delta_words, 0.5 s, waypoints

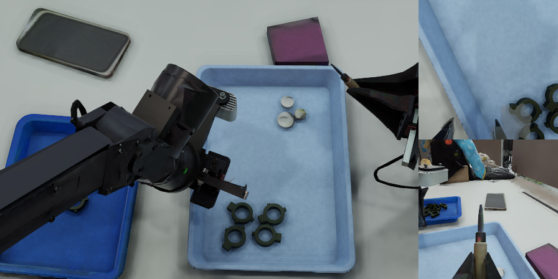R 154 740 449, -95 0 32, 32 4 95, 10. L -39 799 362, 24 93 28, 89 -10 -44, 36. Camera 860, -3 89 46, 100 3 0

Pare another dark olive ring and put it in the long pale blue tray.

R right 0 tipaway 0 close 10 L left 196 up 2 away 50 tipnear 21 ccw 6 tipleft 1 close 1
